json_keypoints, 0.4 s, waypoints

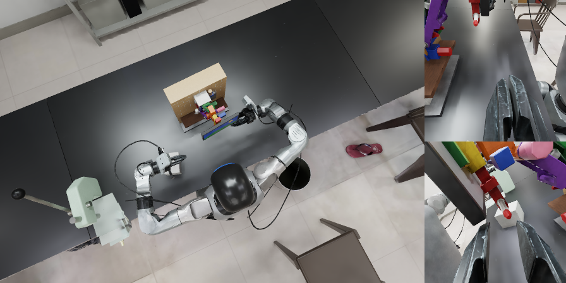R 262 -121 205, 3 100 0, 86 -2 -51, 25. L 210 117 200, 0 -97 -24, -100 0 2, 0. Camera 17 69 1189, 20 -8 -98, -41 -91 -1
{"right": {"points": [258.0, -240.9, 204.0, 242.3, -120.4, 215.9, 280.8, -121.5, 193.3]}, "left": {"points": [209.8, 233.8, 228.3, 199.5, 117.2, 200.3, 219.5, 117.2, 199.8]}}

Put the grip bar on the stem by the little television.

{"right": {"points": [259.8, -243.1, 208.1, 244.6, -122.5, 219.4, 283.9, -123.9, 197.1]}, "left": {"points": [209.9, 233.8, 227.3, 199.5, 117.2, 199.3, 219.5, 117.2, 198.8]}}
